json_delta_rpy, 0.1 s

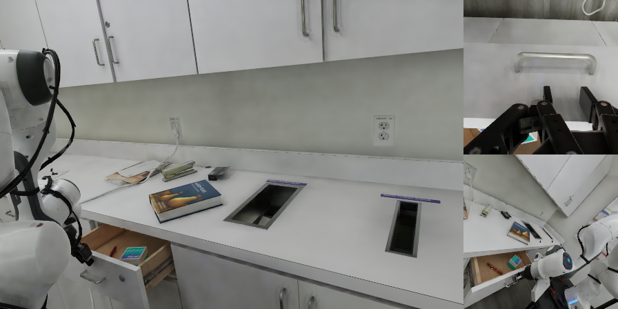R 351 362 -70, 34 -4 -94, 2 100 -3, 36. Camera -144 -560 506, 81 51 -28, 50 -86 -11

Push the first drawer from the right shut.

{"arm": {"position": {"x": 8.6, "y": -0.5, "z": -0.1}, "rotation": {"roll": 0.0, "pitch": -0.7, "yaw": 0.0}}}
